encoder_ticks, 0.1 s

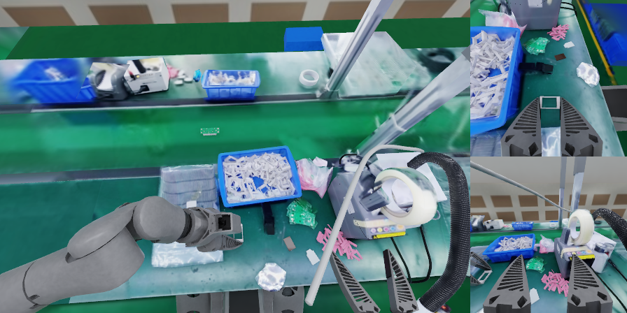R joints -159 5 8 -163 6 -4 7, 306 -255 160, 94 1 -34, 0 -100 -2, 119. L joints 30 59 56 -134 -26 61 -47, 369 22 19, 2 -50 -87, -100 -5 0, 50. Camera 306 36 651, 46 -1 -89, -1 -100 1
239,2103,2134,193,2118,2001,2129,119,2392,2714,2684,519,1755,2745,1517,50

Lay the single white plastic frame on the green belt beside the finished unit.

239,2103,2134,193,2118,2001,2129,119,2380,2715,2672,506,1742,2764,1509,44
